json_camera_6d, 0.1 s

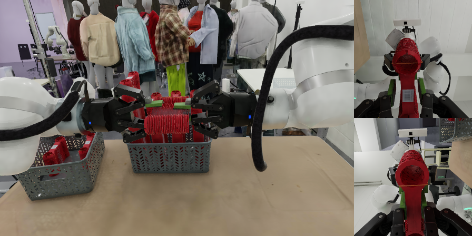R 5 -13 477, -100 3 7, 6 90 43, 18. L -40 -10 480, 100 -3 -6, -6 -90 -43, 37. Camera 507, -5 -90 -42
{"right": {"position": [0.005, -0.013, 0.477], "rotation": [0.052, -0.430, 0.901, 0.056, 0.903, 0.427], "gripper": 0.018}, "left": {"position": [-0.040, -0.010, 0.480], "rotation": [0.044, -0.429, 0.902, -0.059, -0.902, -0.427], "gripper": 0.037}}

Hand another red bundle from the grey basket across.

{"right": {"position": [0.029, -0.010, 0.477], "rotation": [0.051, -0.430, 0.901, 0.079, 0.901, 0.426], "gripper": 0.000}, "left": {"position": [-0.069, -0.008, 0.482], "rotation": [0.044, -0.429, 0.902, -0.044, -0.903, -0.427], "gripper": 0.060}}
